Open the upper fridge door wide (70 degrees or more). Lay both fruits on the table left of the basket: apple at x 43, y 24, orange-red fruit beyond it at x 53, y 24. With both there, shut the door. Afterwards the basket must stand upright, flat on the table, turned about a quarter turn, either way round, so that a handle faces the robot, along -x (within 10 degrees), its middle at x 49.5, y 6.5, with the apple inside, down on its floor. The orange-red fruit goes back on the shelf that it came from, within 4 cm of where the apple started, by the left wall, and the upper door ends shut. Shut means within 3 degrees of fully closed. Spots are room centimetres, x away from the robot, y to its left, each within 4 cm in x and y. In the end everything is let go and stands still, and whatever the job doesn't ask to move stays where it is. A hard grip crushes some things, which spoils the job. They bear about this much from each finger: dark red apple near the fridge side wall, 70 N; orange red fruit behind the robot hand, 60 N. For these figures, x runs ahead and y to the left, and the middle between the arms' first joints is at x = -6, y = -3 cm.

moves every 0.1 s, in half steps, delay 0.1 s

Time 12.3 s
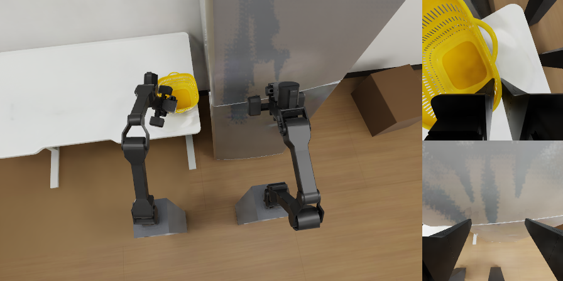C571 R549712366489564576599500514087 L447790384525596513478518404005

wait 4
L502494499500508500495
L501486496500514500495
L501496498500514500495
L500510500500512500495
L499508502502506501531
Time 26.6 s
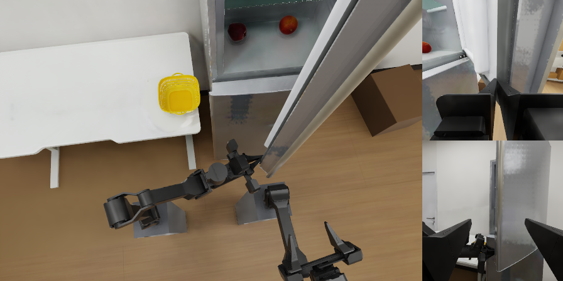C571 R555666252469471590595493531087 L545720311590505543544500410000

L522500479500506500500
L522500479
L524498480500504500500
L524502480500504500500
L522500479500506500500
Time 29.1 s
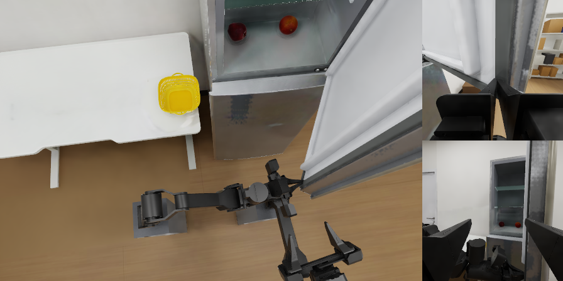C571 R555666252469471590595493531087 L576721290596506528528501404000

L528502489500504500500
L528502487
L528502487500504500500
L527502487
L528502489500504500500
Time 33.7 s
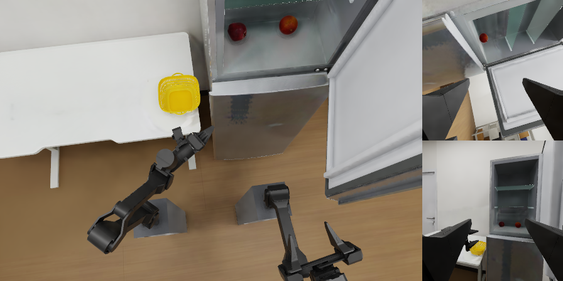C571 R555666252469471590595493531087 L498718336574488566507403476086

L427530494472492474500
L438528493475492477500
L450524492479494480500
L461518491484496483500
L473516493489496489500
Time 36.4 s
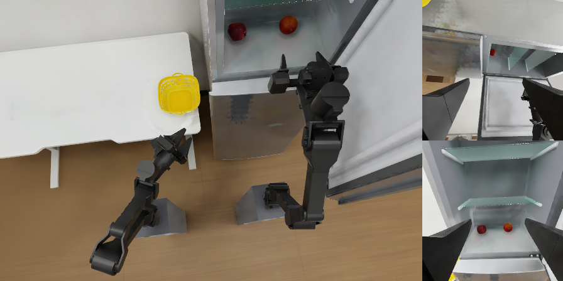C571 R556650367491508599600499509087 L479726334564490576483402502086

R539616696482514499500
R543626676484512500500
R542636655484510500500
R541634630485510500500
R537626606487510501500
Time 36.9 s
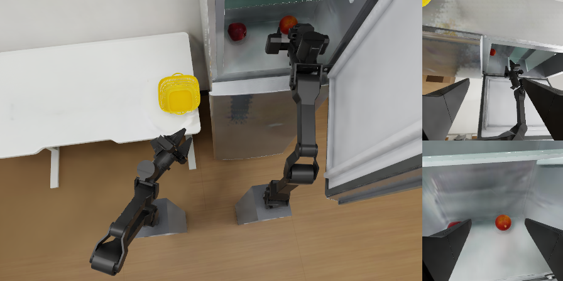C571 R566683413501525597600499499087 L479726333564490576483402502086

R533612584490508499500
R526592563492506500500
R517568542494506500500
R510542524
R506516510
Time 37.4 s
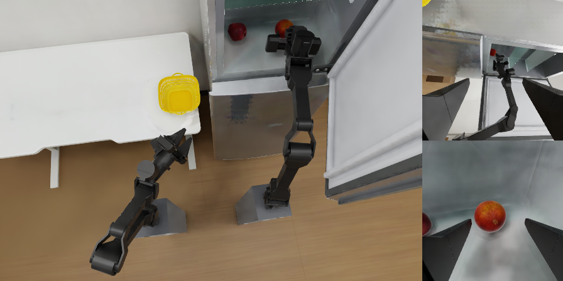C571 R573708429507533594600499493087 L479726333564490576483402502086

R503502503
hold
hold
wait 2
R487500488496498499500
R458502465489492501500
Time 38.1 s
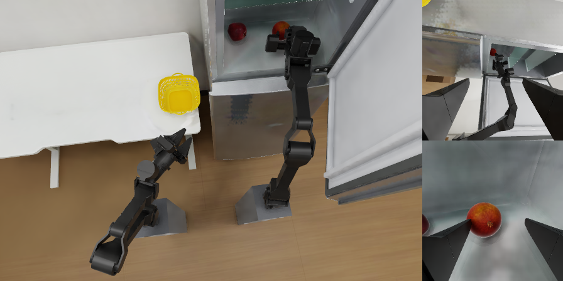C571 R572708430507533594600499493087 L479726333564490576483402502086

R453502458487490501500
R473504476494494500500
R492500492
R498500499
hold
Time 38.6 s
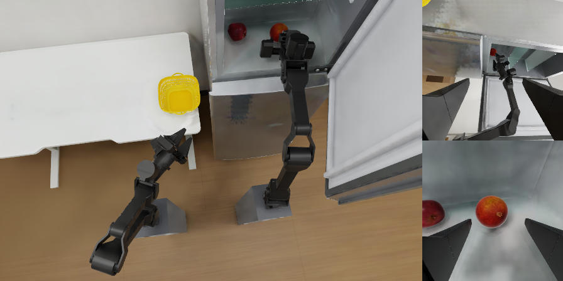C571 R566709424503538592600499497087 L479726333564490576483402502086

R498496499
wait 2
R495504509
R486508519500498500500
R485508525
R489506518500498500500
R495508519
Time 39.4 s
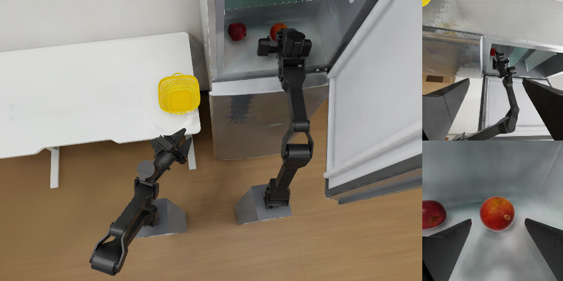C571 R563710427502538592600498499087 L479726333564490576483402502086

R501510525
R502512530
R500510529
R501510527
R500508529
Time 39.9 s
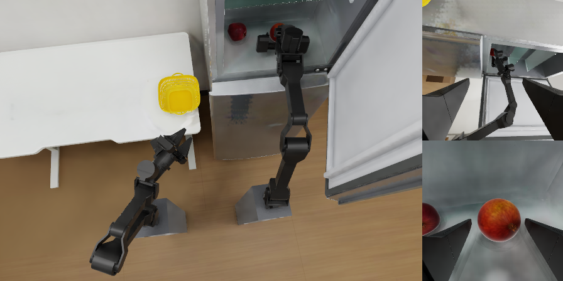C571 R564713433502538592600498499087 L479726333564490576483402502086

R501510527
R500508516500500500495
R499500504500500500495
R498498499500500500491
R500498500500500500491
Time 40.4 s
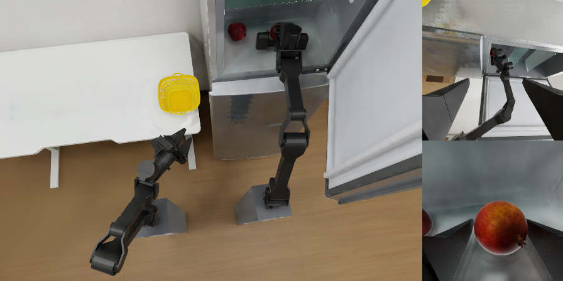C571 R564715438502538592600498499080 L479726333564490576483402502086

R500500500500500500491
R500498500500500500491
R500500500500500500495
R502498501500500500491
R500500500500500500491
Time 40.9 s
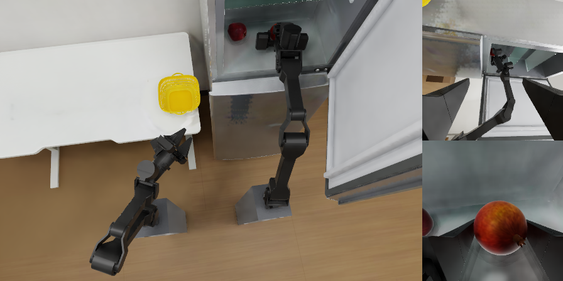C571 R563715437502539592600498499068 L479726333564490576483402502086

R500500500500500500495
R502500501500500500491
R502500501500500500495
R500500500500500500495
R497478464500500500495
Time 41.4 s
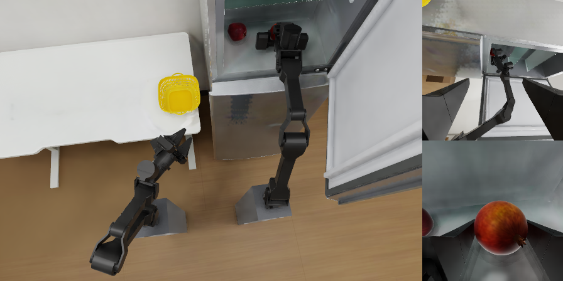C571 R563715438501539592600499499067 L479726333564490576483402502086

R493454428500498500506
R493442411
R492434411
R493440413
R493442413
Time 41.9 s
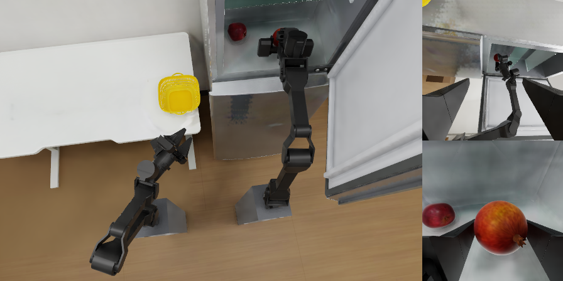C571 R562703420501539592600499500068 L479726333564490576483402502086

R493442413
R493440411502498501500
R493442411
R492442411
R493442411500498500500
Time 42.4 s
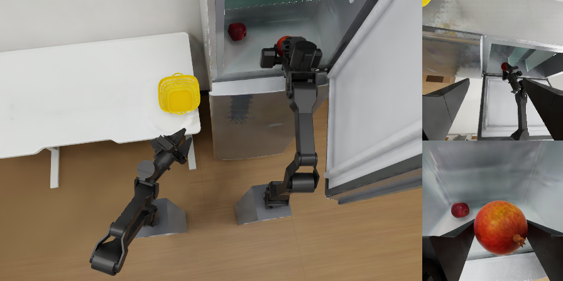C571 R561688398500538592600498501068 L479726333564490576483402502086

R493440411
R496462447
R497486482
hold
hold
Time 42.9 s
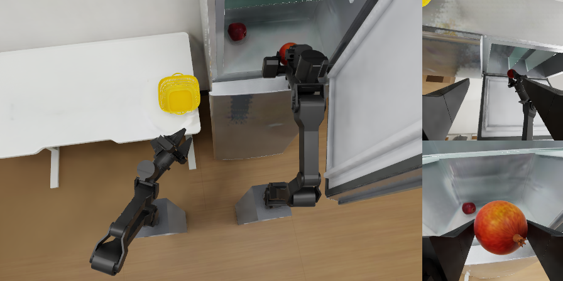C571 R559678385499538593600498502068 L479726333564490576483402502086

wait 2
R493502502500496500500
R469512506502488501500
R437528512504476499500
R401544512504466499500
R376556505506456500500
R355568491508450500500
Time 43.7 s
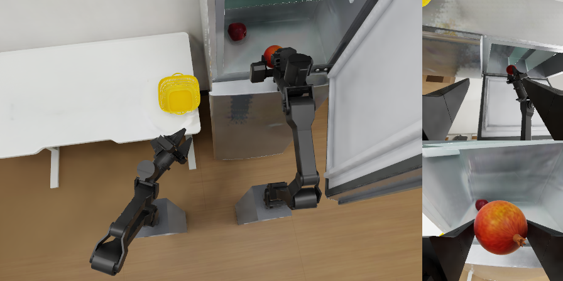C571 R545685387482536592598499519068 L479726333564490576483402502086

R343578473508444500500
R337584451508442500500
R344588428510440501500
R355588408512440501500
R372584394512444501500
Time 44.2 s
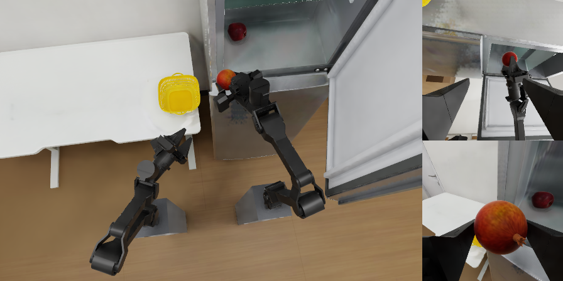C571 R506706374440529575577497563068 L479726333564490576483402502086

R394578388512448503500
R416572390510454503500
R440556402508462502500
R459540422506470502500
R477524454504482501500
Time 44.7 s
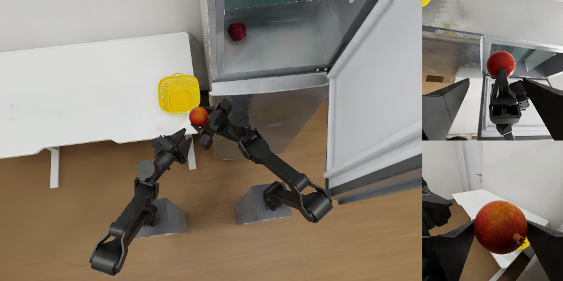C571 R484723347414522547546492588068 L479726333564490576483402502086

R493508481502492501500
hold
hold
hold
hold
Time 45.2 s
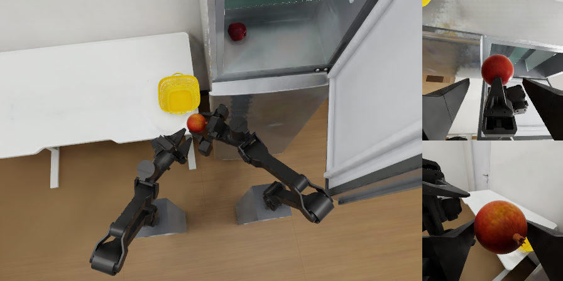C571 R482725343412521542542492591068 L479726333564490576483402502086

L508498508
L514494516500502500500
L516494519
L514496518500502500500
L512496516
L513496514500504500500
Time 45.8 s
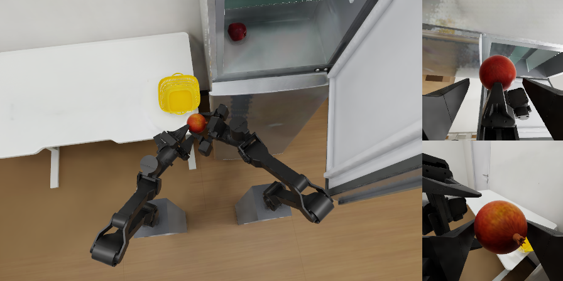C571 R482725343412521542541491591068 L482725337566490575483402502086

L509498511
L508498508
L508498510
L508496510
L506500508
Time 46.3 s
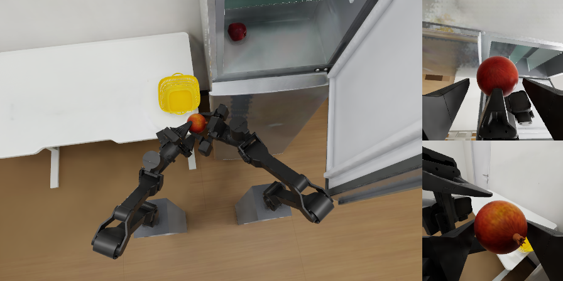C571 R482725343412521542541491591068 L484724340567490574483402503086

L506500508500502500500
L506498508
L504496507
L507500506
L506498508
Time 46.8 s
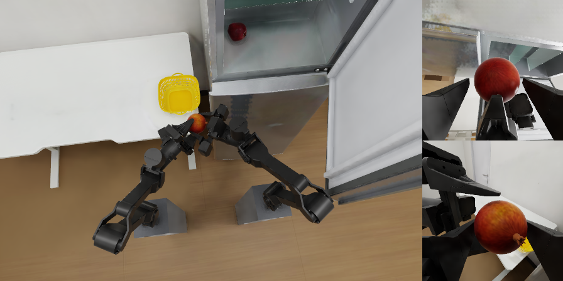C571 R482725343412521542541491591068 L486724342568490573483402503086

L506498508500502500500
L506498508
L504500507
L507498506
L507498506500502500500
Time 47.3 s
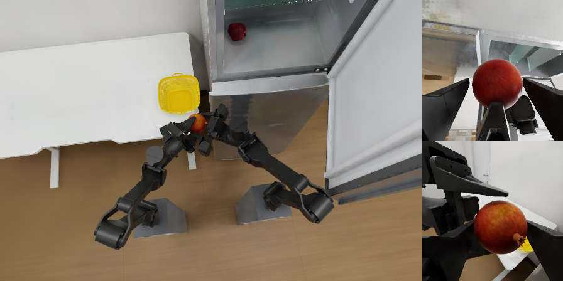C571 R482725343412521542541491591068 L487723343568490572483402503086

L505498505
L501502502498502499495
L500502500500500500495
L500500500500500500491
L500502500500500500491
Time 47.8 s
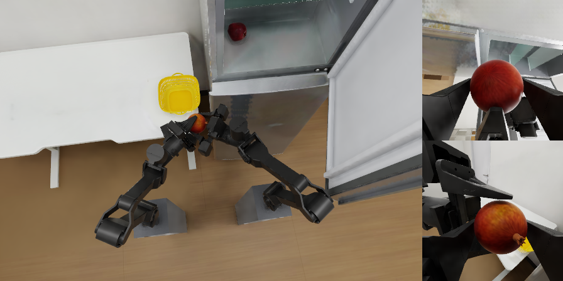C571 R482725343412521542541491591068 L488723344569490572483402503078

L500502500500500500495
L501500498500500500491
L500500500500500500491
L500500500500500500491
L500498500500500500491
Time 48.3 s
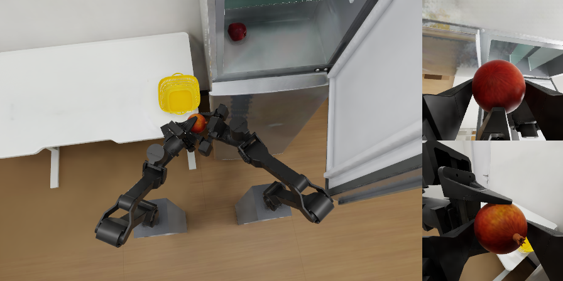C571 R482724343412521542541491591068 L488724344569490572483402503067

L500498500500500500495
L500500500500500500495
L500498500500500500495
L500500500500500500506
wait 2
R498502499500500500519
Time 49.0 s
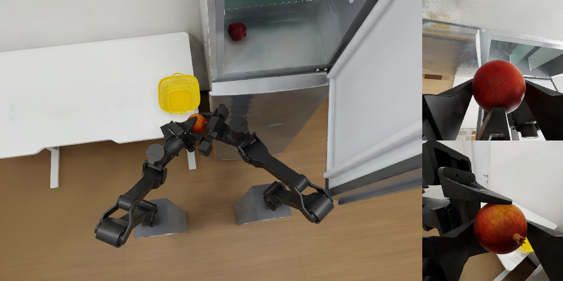C571 R482724343412521542541491591068 L488724344569490572483402503066

R500502500500500500519
R500500500500500500511
hold
hold
hold
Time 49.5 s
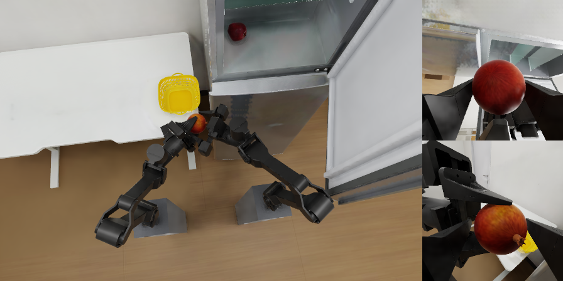C571 R482724343412520542541491591086 L488724344569490572483402503066

hold
R510498494
R522496489500504500500
R527496487
R527496485500504500500
R527494487
R525496486500504500500
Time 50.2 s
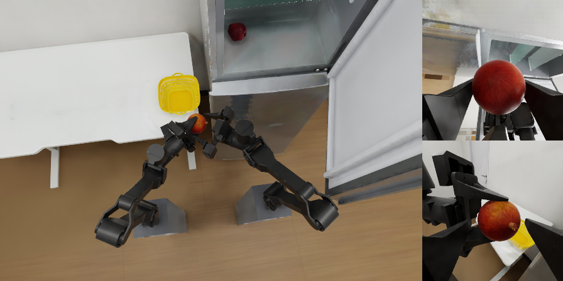C571 R487723341413520544543491590086 L488724344569490572483402503066

R527494487
R527494485500504500500
R517496492
R533476522498514499500
R558452547496526501500
